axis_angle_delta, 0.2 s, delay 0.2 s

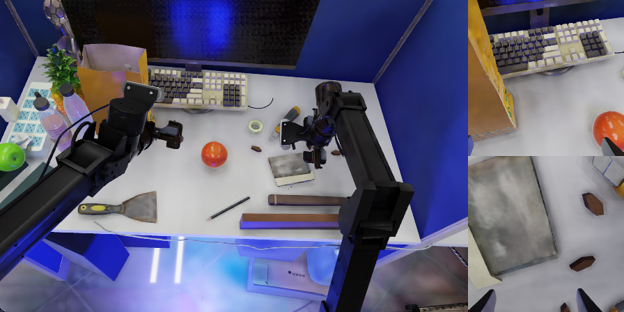R 466 -327 94, 17 1 -99, 98 -13 17, 56. L 452 83 236, 80 -25 -55, -28 -96 2, 87. Camera 0 -5 846, 50 -12 -86, -7 -99 10

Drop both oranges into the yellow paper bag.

right position: -0.7 -4.6 -2.0; rotation: -0.09 0.57 0.82 17.3; gripper: 5.5
left position: -1.9 -8.4 -8.5; rotation: 0.25 0.85 -0.45 4.5; gripper: 8.8
